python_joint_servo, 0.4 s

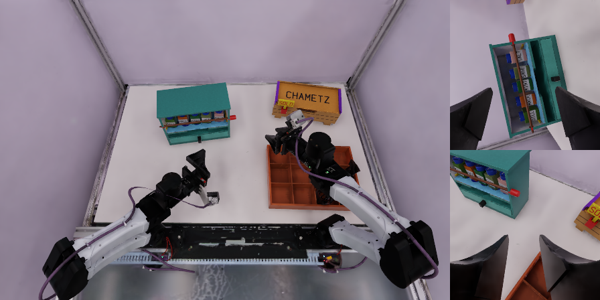R joints 26 58 33 17 -10 -1, 310 -115 235, 79 60 -14, 60 -80 0, 45. L joints -44 37 10 12 -2 90, 237 133 164, 72 -65 -26, -20 17 -97, 89. Camera -159 29 954, 49 3 -87, 1 -100 -2
right.servo_j([0.453, 1.013, 0.584, 0.289, -0.182, -0.022])
right.gripper.move(0.045)
left.servo_j([-0.769, 0.647, 0.175, 0.214, -0.035, 1.565])
left.gripper.move(0.089)

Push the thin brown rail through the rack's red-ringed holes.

right.servo_j([0.450, 1.006, 0.577, 0.282, -0.164, -0.027])
right.gripper.move(0.046)
left.gripper.move(0.090)
